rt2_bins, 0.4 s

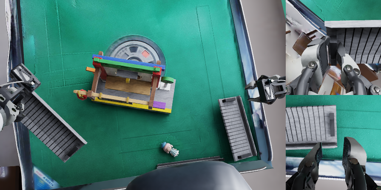R 358 -356 79, -3 76 -65, 100 5 1, 34. L 391 350 311, 40 -8 -91, -76 -59 -28, 10. Camera 216 33 1147, 17 -2 -98, -13 -99 0

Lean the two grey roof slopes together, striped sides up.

0 128 132 123 121 127 134 188 136 68 153 64 119 200 255
